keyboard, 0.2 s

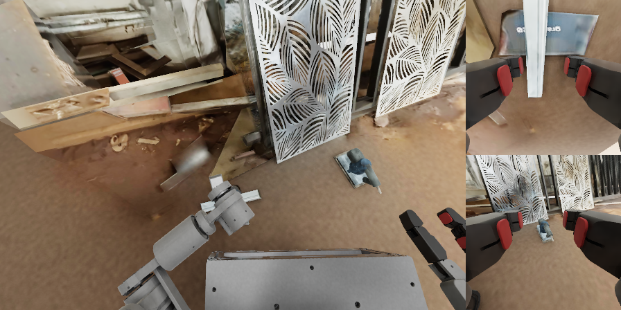R 632 623 30, -4 38 93, 100 0 4, 106. L -27 923 81, -1 100 0, 24 0 -97, 106. Camera 941, 2 94 35, 100 -2 0

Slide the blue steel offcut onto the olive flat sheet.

L> d3 w1 x1
